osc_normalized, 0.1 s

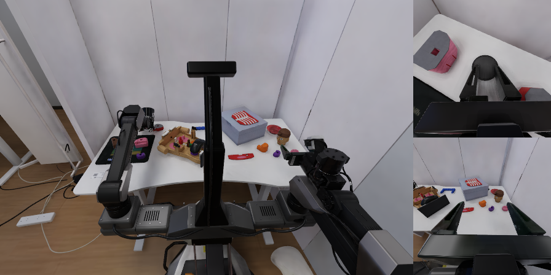R 130 -330 241, 100 1 -9, 1 -100 0, 92. L 628 420 13, 70 42 -57, 51 -86 -1, 32. Camera -367 25 673, 79 -2 -61, -3 -100 0

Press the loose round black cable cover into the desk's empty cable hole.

[0.000, 0.000, 0.000, 0.000, 0.000, 0.000, -1.00, -0.011, -0.022, 0.068, 0.002, 0.017, -0.008, 0.23]
